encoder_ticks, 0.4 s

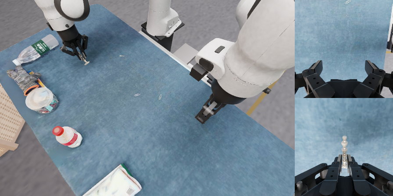R joints 15 10 -22 -141 26 147 16, 470 -289 80, 0 17 -99, -100 -1 0, 11. L joints 2 -34 6 -156 3 120 48, 338 294 253, -4 -1 -100, -100 -3 4, 85. Camera 590 308 661, -31 -34 -89, -74 67 0
2222,2167,1801,443,2341,3722,2234,11,2066,1665,2111,277,2086,3409,2592,85

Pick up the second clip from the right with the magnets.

2086,2308,1871,564,2533,3615,1976,0,2066,1665,2111,277,2086,3409,2592,85
